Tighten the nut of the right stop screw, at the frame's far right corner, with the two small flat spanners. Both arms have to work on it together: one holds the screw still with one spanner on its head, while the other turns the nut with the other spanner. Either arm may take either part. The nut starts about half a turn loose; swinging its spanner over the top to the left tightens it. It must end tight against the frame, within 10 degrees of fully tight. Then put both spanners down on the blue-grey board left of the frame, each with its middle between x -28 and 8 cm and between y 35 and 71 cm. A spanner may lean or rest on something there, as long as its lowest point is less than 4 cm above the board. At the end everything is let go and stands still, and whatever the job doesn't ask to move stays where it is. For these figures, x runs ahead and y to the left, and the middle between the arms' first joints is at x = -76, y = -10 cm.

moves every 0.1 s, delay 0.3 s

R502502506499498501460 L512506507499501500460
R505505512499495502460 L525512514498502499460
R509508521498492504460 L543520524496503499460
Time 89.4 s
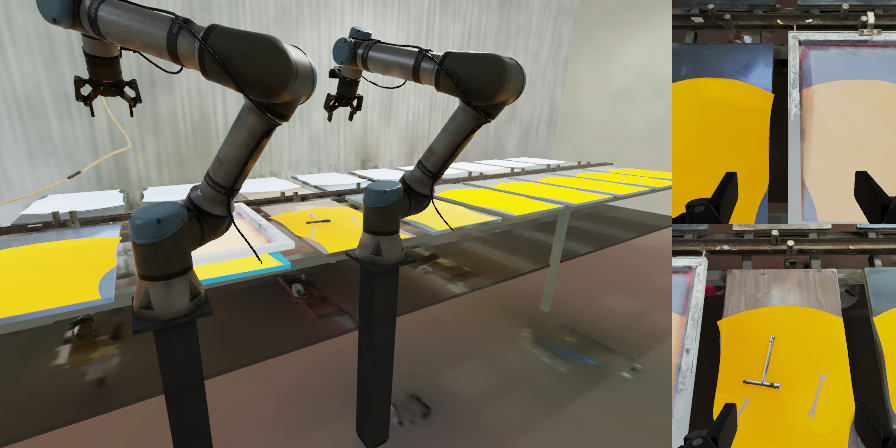C517 R501506600479588542588498548087 L340503508474587542586501550088

R510509525498490505462 L551524528496503498460
R512511529497490505477 L557527532495503498465
R511509529498490505487 L556527532495503498476
R511509528498490506500 L556527532495504499490
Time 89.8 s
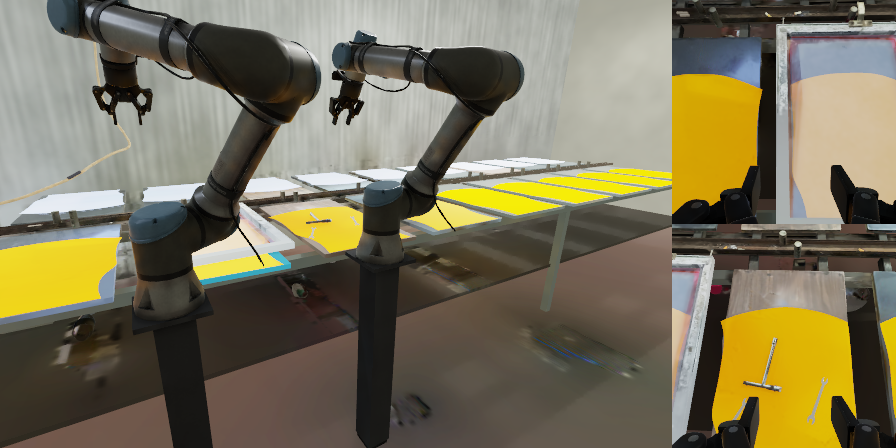C517 R503508605473588539584502554052 L351507514476589540588502548052

R511509528498489506500 L556528532496504498500
R512509528498489506500 L557528532496504498500
R512509529498490505500 L557527532495503498500
R511509529498490505500 L557527532495504499500
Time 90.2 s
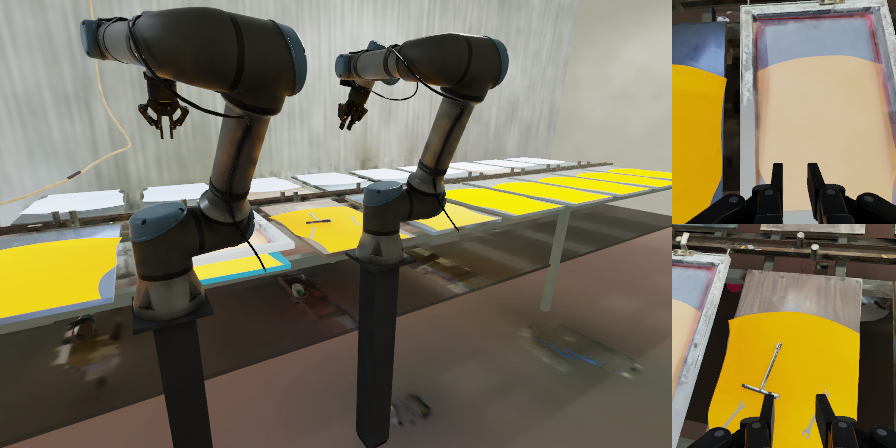C517 R507512615463587532576509564035 L372517526480591536590503544022

R511510528497490505500 L556527532495504498500
R511510528497489505500 L556526532496504498500
R512510528497489505500 L556526532495503498500
R512509528498489505500 L556526532495503499500
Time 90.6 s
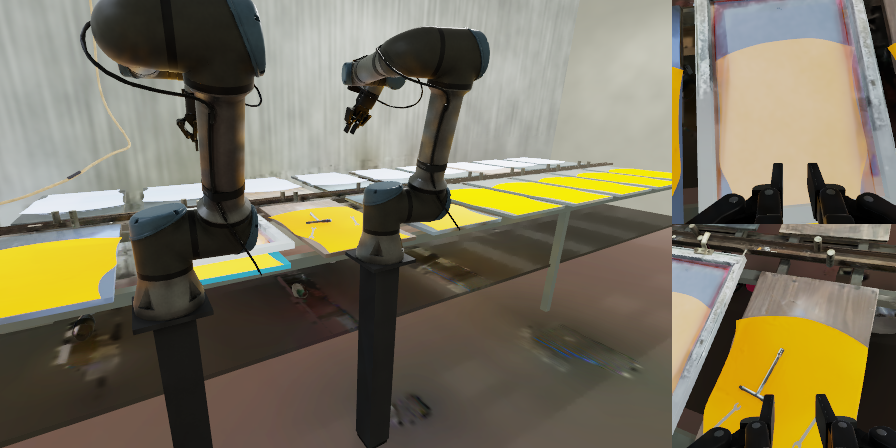C517 R512516626453585523566516573035 L392527538484594531592503539022

R512510528498490506500 L556526532495504499500
R512510528498490506500 L557526532496504499500
R512510528497490505500 L557526533496504498500
R512509528497489505500 L556525533496503498500
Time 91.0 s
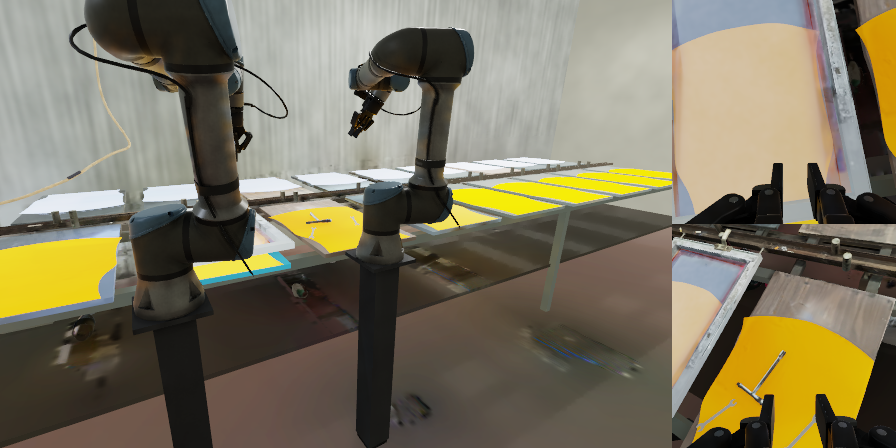C517 R516520636445583513554523581035 L413537549487596525594503535022

R512510528497489505500 L556526533495504498500
R512510529498489506500 L557526532495504498500
R512510528498490505500 L557527532495504498500
R512510528498490505500 L557526531496503498500
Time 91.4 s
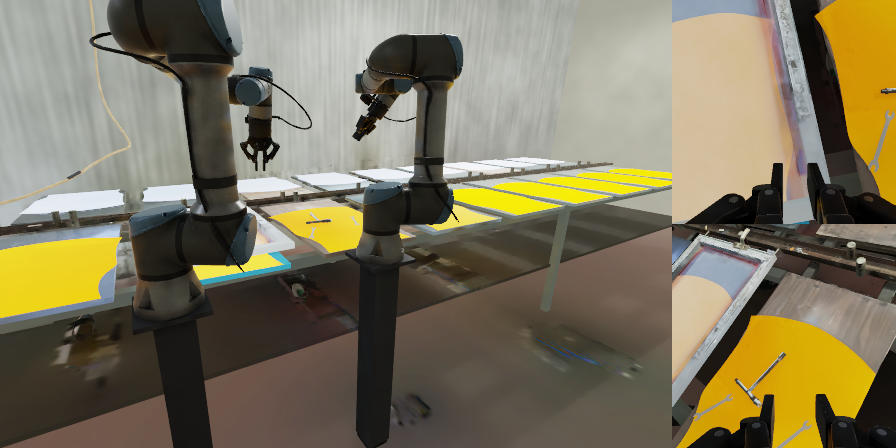C517 R520524646439579502541529586035 L434547561490597521595503530022

R512510528498490505500 L557527532496503499500
R512510528497490506500 L557527532495504499500
R512511528497490506500 L556527532495504498500
R512511528497489505500 L556527532495504498500
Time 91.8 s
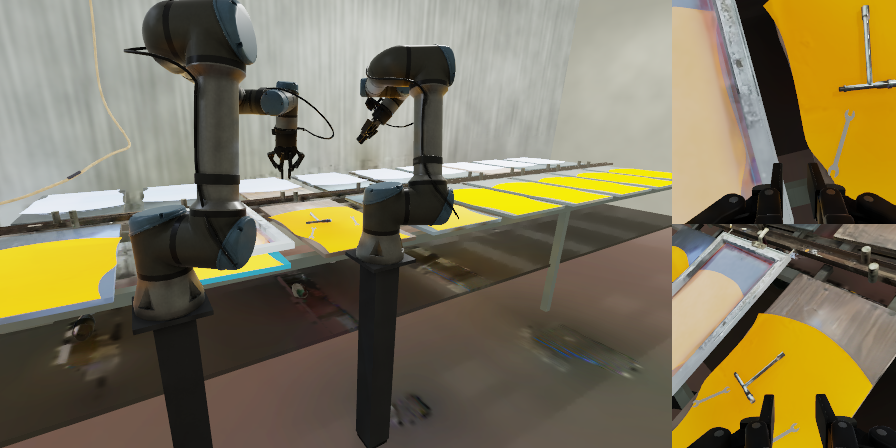C517 R524527656434575491527534590035 L455556573493599515597503526022

R512511529498489505500 L557527531495503498500
R511509524498491504500 L557527532495504498500
R509508520499493504500 L557527532495503498500
R505504511499496502500 L556529531496504498500
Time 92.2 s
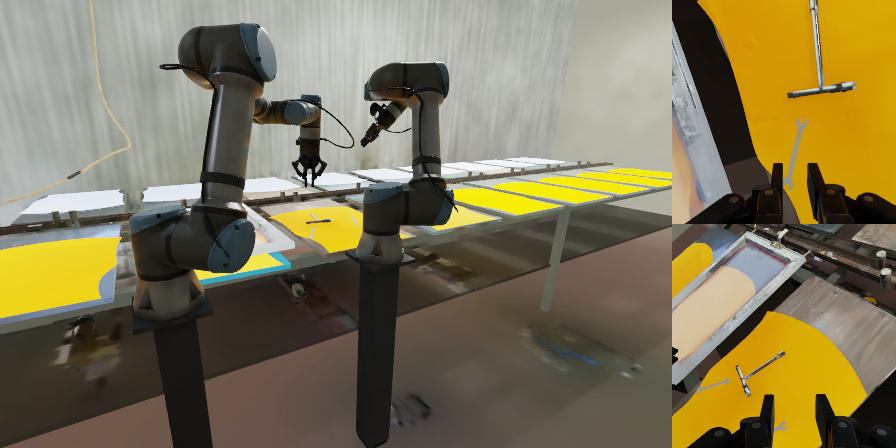C517 R529531666431569480512539591035 L475566585496599509598502521022

R502502505 L555531530496503499500
L551538528496503499500
L548543527497502499500
L542552523
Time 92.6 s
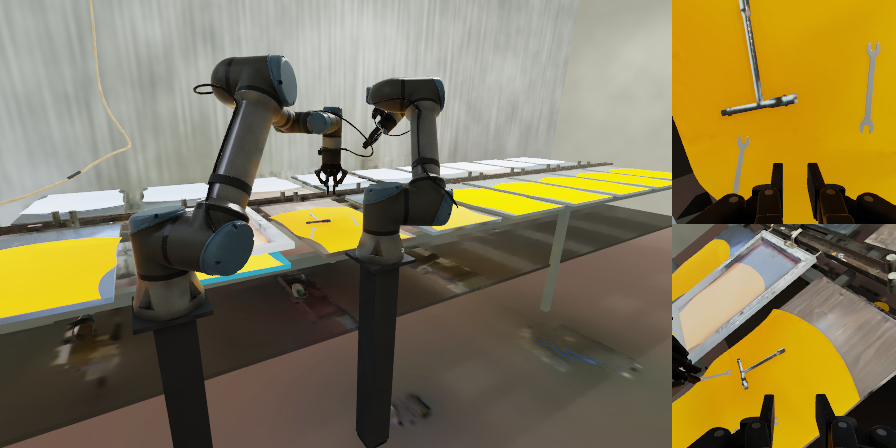C517 R531534672430566473503541591035 L493575595498600504599501517022

L538555521
L529551516
L524542513
L512524506
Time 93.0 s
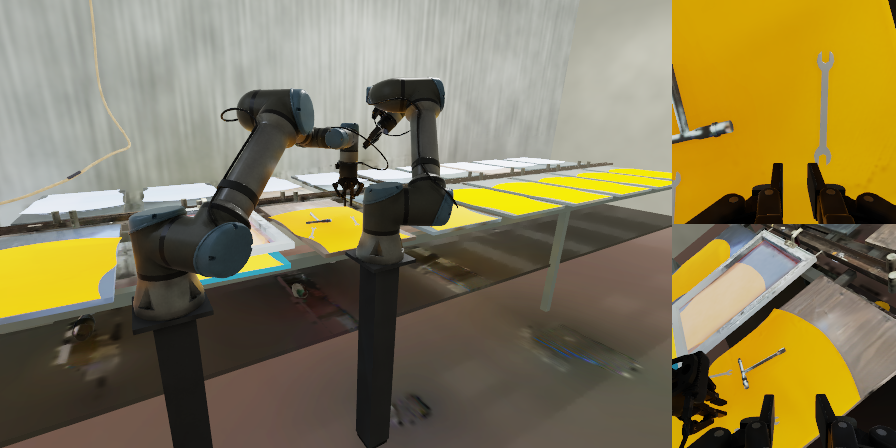C517 R531534672430566472503541591035 L513592606500600501599500514022

L506510503
hold
hold
hold
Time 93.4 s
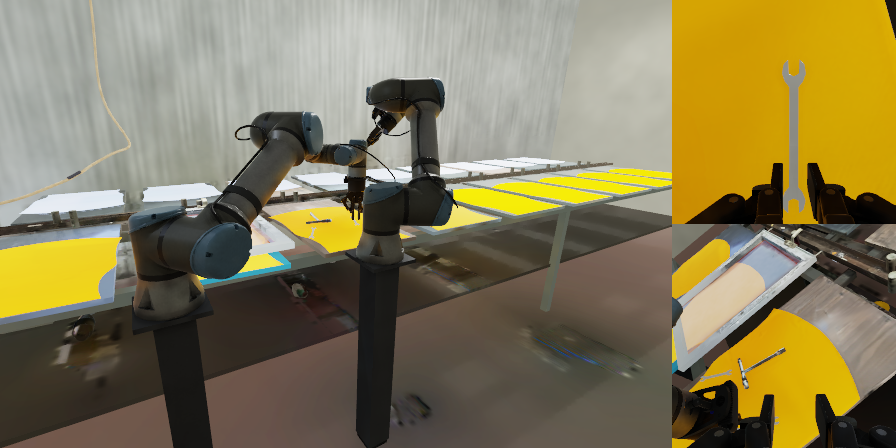C517 R531534672430566473503541591035 L520606610500600501599500514022

hold
L500501500499500500492
L500502499499500500492
L500503499499500500492
L500503499
L500503499
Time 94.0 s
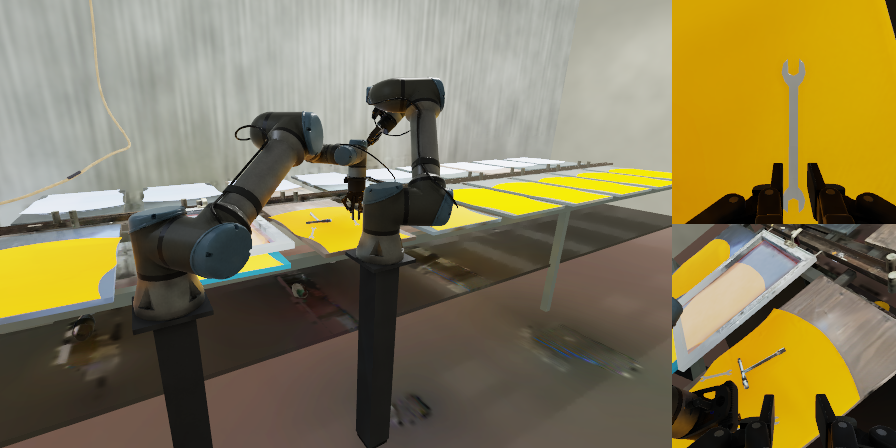C517 R531534672430566473503541591035 L520606610500600500599500514018

L499504498
L499504498
L500504498
L500501499
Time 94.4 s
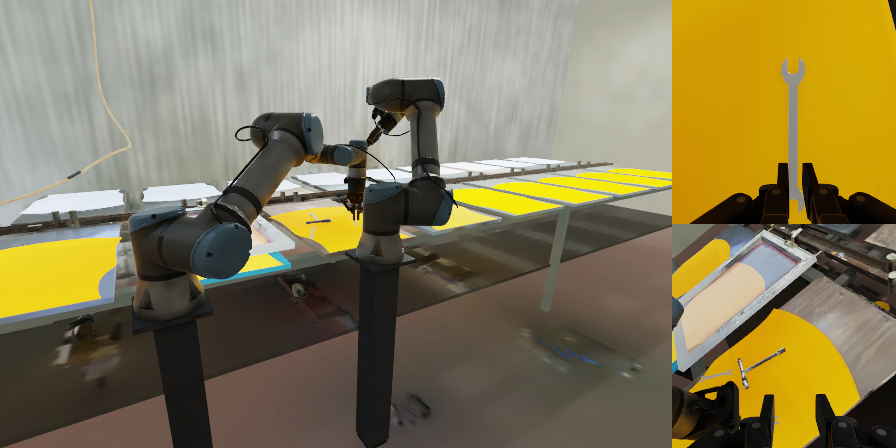C517 R531534672430566473503541591035 L520606610500600500599500514014

L500501498
L500502498
L501501500
L501501500
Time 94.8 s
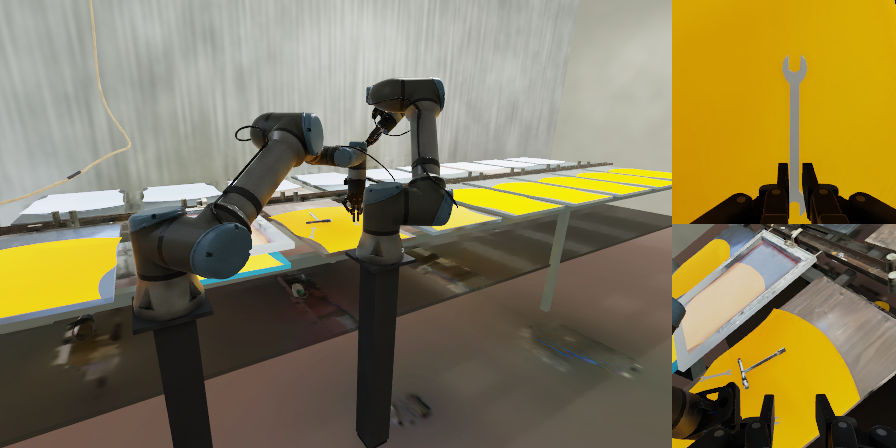C517 R531534672430566473503541591035 L520608609500600500599500514014

L500502500
L500503500
L500504499
L500504499
L500504499
L500504499
